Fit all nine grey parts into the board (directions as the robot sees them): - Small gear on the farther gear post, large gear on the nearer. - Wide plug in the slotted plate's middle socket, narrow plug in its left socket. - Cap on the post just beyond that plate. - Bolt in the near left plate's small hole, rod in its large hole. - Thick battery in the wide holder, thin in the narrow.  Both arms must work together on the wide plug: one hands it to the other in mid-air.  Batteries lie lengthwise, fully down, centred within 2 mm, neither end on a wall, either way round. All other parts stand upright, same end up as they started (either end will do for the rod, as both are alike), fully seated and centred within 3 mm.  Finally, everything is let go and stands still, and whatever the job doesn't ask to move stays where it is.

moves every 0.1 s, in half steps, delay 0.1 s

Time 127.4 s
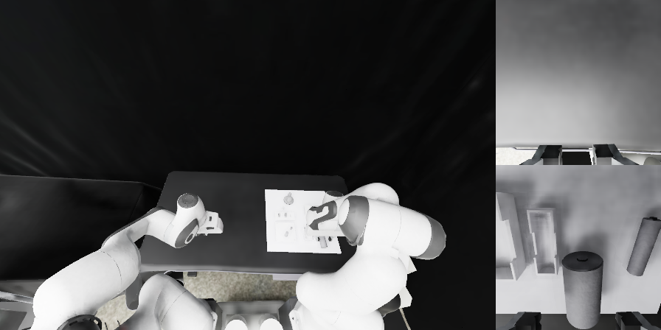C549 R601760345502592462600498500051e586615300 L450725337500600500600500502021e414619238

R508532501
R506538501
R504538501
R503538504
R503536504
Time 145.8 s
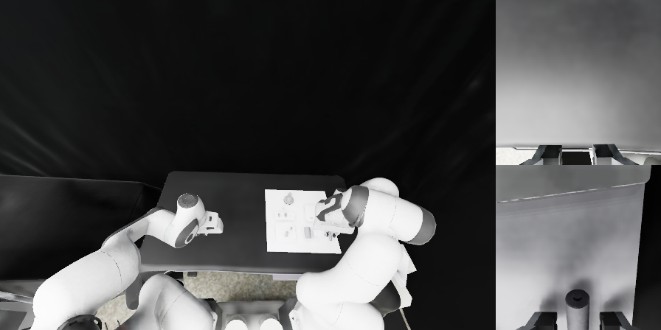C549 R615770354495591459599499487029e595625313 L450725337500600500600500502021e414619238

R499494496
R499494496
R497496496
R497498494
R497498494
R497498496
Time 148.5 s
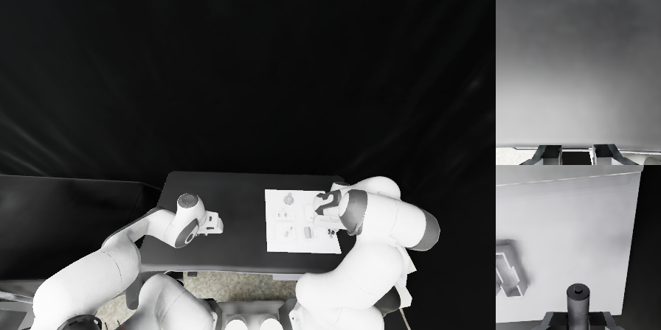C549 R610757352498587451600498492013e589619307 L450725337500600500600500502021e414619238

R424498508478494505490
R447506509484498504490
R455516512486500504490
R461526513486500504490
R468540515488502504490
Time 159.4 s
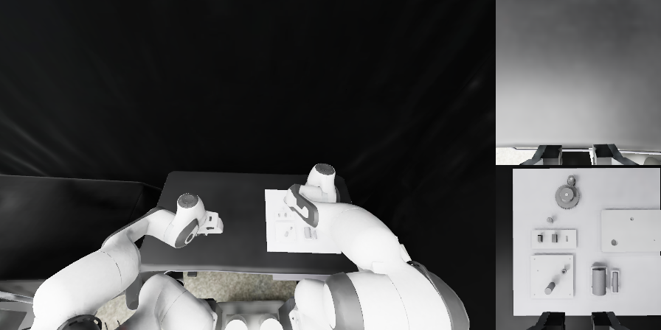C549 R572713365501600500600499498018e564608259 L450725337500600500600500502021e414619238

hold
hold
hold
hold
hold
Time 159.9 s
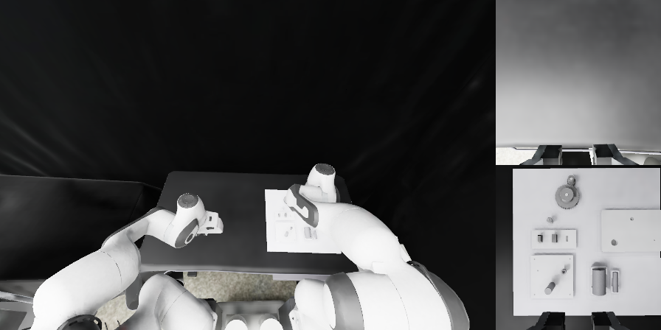C549 R572713365501600500600499498018e564608259 L450725337500600500600500502021e414619238

hold
hold
hold
hold
hold
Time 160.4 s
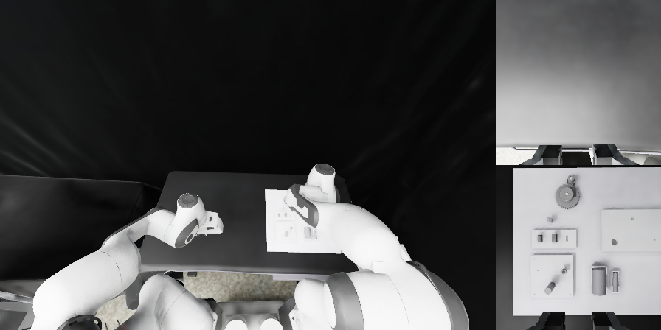C549 R572713365501600500600499498018e564608259 L450725337500600500600500502021e414619238

done
